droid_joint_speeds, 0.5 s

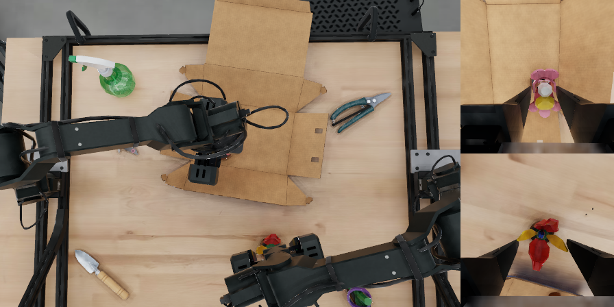R joints 22 123 95 -62 0 -83, -152 -82 63, 0 0 -100, -26 97 0, 79. L joints 15 116 83 -44 6 22, 90 47 62, -5 -23 -97, -99 14 2, 40. Camera -1 -3 847, 9 2 -100, 0 -100 -2

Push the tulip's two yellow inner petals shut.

[0.00, 0.01, -0.07, 0.08, 0.00, 0.47, 0.00, 0.00, 0.00, 0.00, 0.00, 0.00, 0.00, 0.51]
